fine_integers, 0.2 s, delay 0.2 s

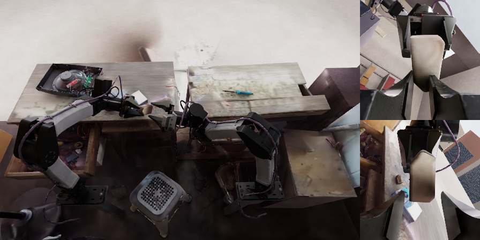R 296 80 228, 14 98 16, 62 -22 76, 55. L 278 121 245, -11 -97 -20, 63 -23 74, 21. Camera -183 -17 908, 53 -3 -85, -3 -100 1
29557,7994,22830,-7389,-16449,-20406,5511,27837,12118,24550,17316,5372,-5943,2146

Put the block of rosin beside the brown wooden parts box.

30345,9478,22067,-8013,-16556,-20253,5465,27808,12124,24555,17301,5330,-5949,0
